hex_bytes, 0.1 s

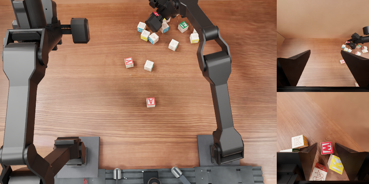R 64 865 631, -47 81 35, 60 0 80, 50. L -226 579 395, 0 65 76, 100 0 0, 86. Camera 894, -1 95 31, 100 1 0

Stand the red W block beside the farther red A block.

8008008008087FD7F97B7800800800800800800000
